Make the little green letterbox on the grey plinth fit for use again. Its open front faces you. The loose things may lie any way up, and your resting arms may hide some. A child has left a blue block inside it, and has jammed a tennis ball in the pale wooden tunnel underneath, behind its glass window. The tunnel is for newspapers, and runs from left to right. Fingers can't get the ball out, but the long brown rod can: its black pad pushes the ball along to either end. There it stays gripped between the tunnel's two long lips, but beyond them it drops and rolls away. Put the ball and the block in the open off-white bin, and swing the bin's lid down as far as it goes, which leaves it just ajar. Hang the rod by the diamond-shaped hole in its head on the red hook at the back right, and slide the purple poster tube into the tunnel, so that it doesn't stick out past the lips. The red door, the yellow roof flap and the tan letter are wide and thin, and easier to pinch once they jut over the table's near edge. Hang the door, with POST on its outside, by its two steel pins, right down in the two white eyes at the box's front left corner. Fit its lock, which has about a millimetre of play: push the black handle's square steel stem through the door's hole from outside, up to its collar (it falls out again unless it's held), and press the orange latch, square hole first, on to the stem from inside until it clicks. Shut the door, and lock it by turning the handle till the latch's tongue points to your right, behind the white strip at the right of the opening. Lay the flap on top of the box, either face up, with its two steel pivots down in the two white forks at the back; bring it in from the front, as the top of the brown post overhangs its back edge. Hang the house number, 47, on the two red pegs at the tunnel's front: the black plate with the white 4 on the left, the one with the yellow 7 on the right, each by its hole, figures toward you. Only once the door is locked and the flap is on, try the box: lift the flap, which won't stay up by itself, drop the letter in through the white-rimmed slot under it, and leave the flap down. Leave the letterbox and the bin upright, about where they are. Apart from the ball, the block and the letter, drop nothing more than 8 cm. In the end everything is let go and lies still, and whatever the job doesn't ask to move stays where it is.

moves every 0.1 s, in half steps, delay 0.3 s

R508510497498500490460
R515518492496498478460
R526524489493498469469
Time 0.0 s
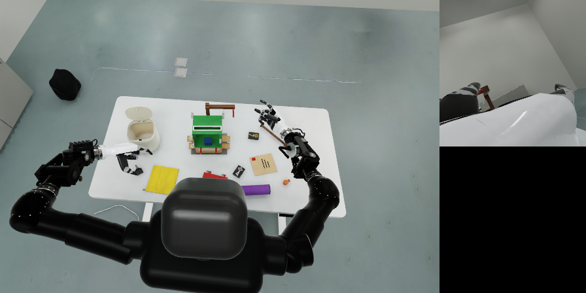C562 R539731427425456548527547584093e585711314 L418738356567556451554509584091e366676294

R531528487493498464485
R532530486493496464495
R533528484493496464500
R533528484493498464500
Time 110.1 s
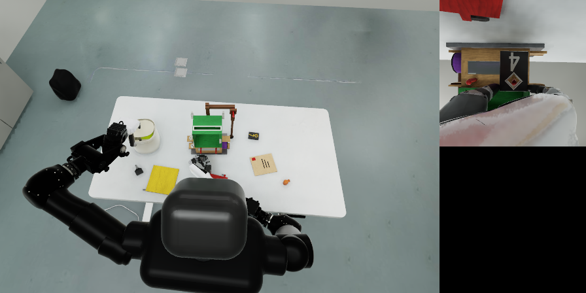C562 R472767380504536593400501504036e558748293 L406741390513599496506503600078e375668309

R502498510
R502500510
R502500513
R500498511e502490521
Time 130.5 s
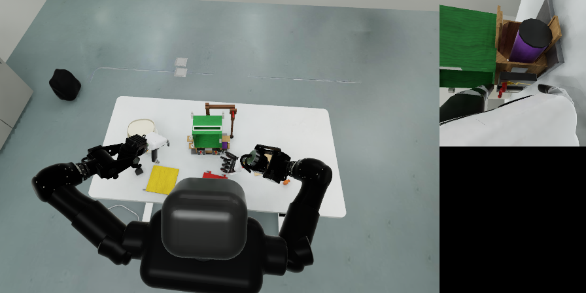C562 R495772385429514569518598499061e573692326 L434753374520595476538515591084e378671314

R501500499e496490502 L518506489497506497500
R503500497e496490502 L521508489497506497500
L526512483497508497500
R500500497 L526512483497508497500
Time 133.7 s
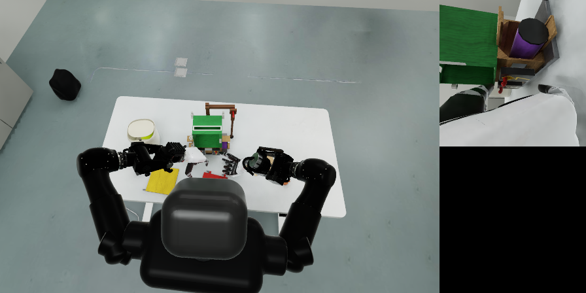C562 R498772382429514569518598499061e575690325 L471767359510589455571525566084e400679333

R501500499 L523518499497506503500
L520516499500506503500
R501500499 L513514498
R501500499 L510514498499502501500
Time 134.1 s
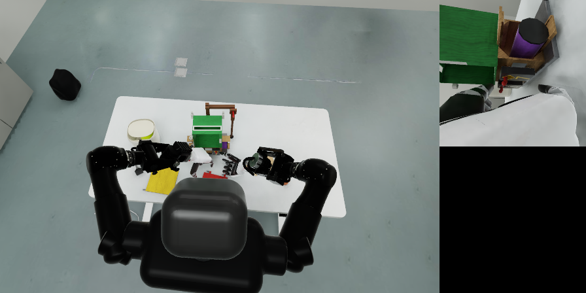C562 R498772382429514569518598499061e575689325 L476770360507589454574527562084e405681336

R503500497 L510514501499502501500
L510516501
L508516500499504501500
L508514500
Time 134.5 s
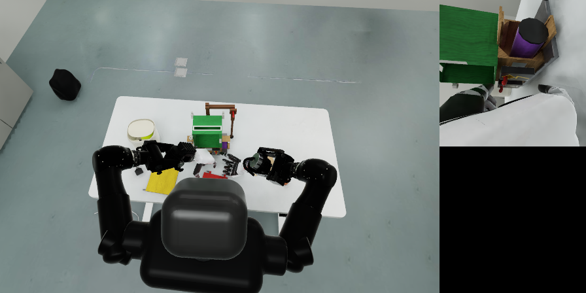C562 R498772381429514569518598499061e575689325 L479772360505589454575528560084e409683337

R501500499 L508512500
L506510500
R501500499 L503510500
L501510499
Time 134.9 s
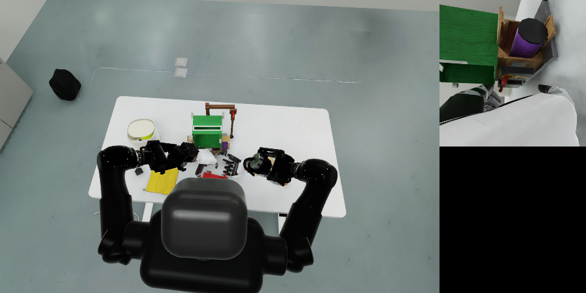C562 R498772381429514569518598499061e576689325 L481775361503588453576528559084e411685338

R501500499 L501510499499502501500
R503500497 L503510500
L501510499
L500510497
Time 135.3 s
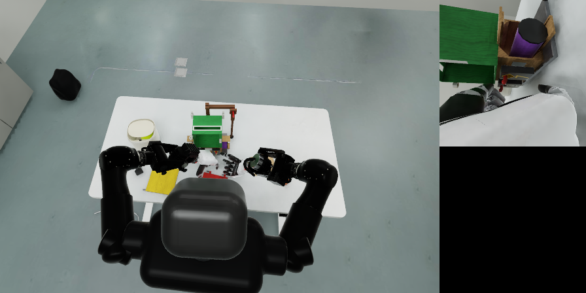C562 R499772381429514569518598499061e576689325 L481776360503588453576529558084e412686338

R501498499 L500510500
L500510500
R501500499 L500510500
R503500497 L500510500
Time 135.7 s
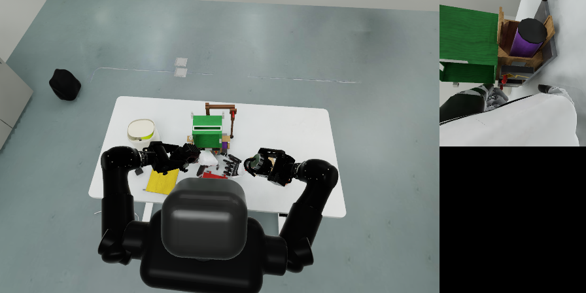C562 R499772381429514569518598499061e576689325 L482778360502588453576529558084e413687338

L500510500
L501508499
L501506499
hold
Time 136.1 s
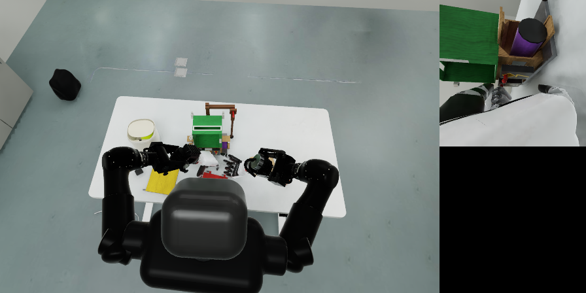C562 R499772380429514569518598499061e576689324 L482779361502588453576529558084e413688338

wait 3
L499504499
L497506497
L496506496
L496506496
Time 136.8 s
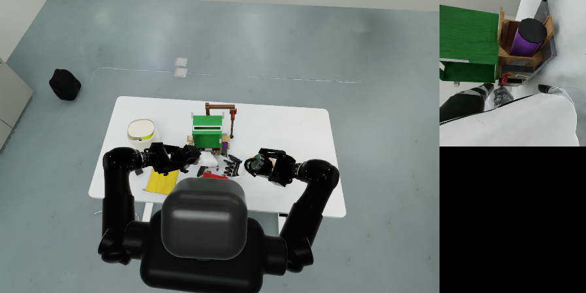C562 R499772380429514569518598499061e577689324 L482780360502588453576529558084e414689338

L495506493
L497504492
L497502492
L497502492
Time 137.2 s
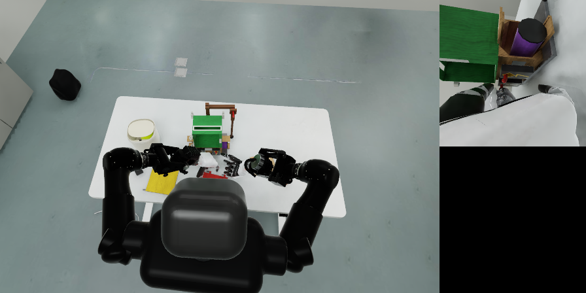C562 R499772380429514569518598499061e577689324 L481782360502588453576529558084e413689338

L497502494
L495502493
L495504490
L497504492
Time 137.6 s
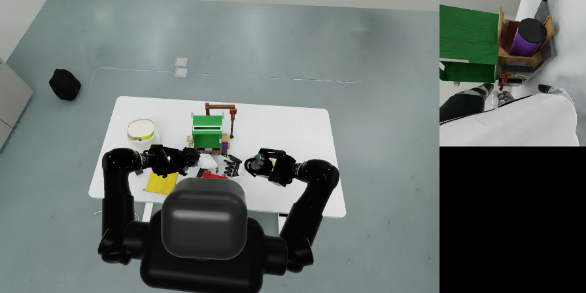C562 R499772380429514569518598499061e577689324 L481782358502588453576529558084e413689338

L497502492
L495502493
L497502494
L497502494
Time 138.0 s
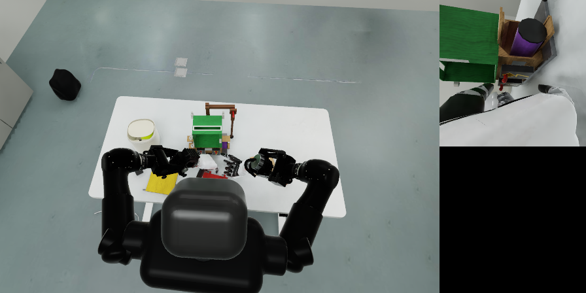C562 R499772380429514569518598499062e577689324 L481782358503588453576528558084e412689338

L497502494
L497502494
L498502496
L498502496
L498500496
L498496496
L498496493
L498498493
L498498493
L498498493
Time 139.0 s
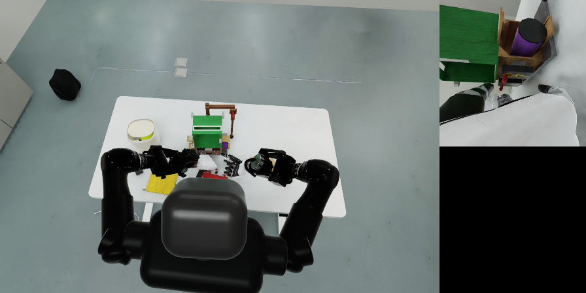C562 R499772380429514569518598499062e577689324 L480782357502588453576529558085e412689338

L500498494
L501498496
L501498496
L500498494
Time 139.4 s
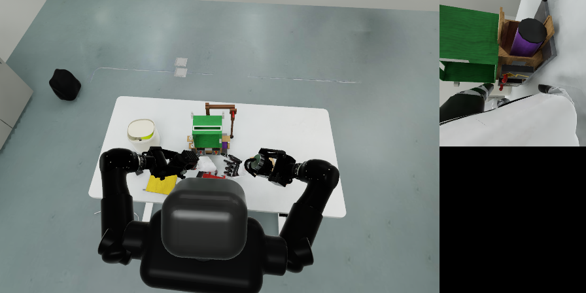C562 R499772380429514569518598499062e577689324 L480782355502588453576530557085e411689338

L500498494
L498498496
L498498496
L498498496
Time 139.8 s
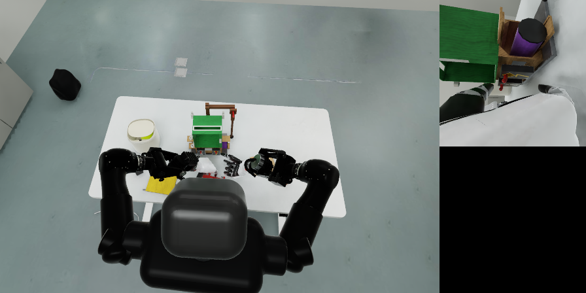C562 R499772380429514569518598499062e577689324 L479782353501588453576530557085e410689338

L501498496
L501498496
L500498494
L500498494
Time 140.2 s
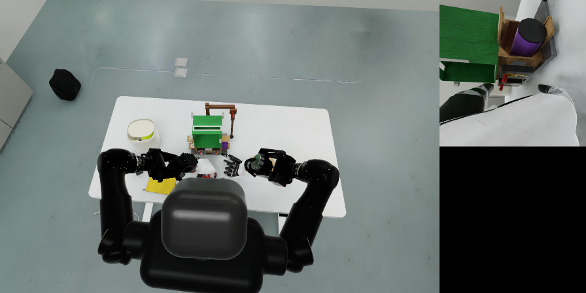C562 R499772380429514569518598499062e577689324 L479782352501588453576530557085e410689337

L498498496
L500498494
L501498496
L500498497
